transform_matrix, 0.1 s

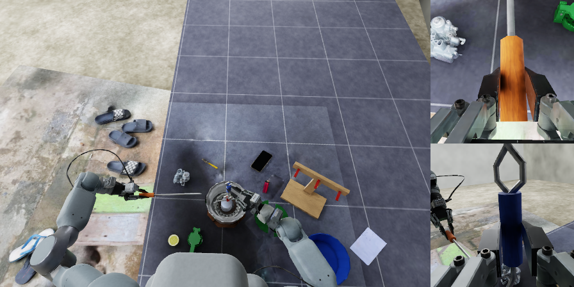R 429 -64 397, 57 82 1, 82 -57 -1, 20. L 443 354 210, 5 -70 -71, -100 -6 -1, 22. Camera 73 -28 1434, 49 3 -87, 4 -100 -1
right matrix: 0.001 0.824 0.566 0.429 -0.014 -0.566 0.824 -0.064 1.000 -0.009 0.011 0.397; gripper: 0.020
left matrix: 0.035 -0.998 0.052 0.443 -0.709 -0.062 -0.702 0.354 0.704 -0.012 -0.710 0.210; gripper: 0.022

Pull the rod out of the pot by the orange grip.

right matrix: -0.003 0.825 0.565 0.428 -0.017 -0.565 0.825 -0.063 1.000 -0.007 0.016 0.418; gripper: 0.000
left matrix: 0.131 -0.980 0.152 0.439 -0.702 -0.200 -0.683 0.345 0.700 -0.017 -0.714 0.179; gripper: 0.000
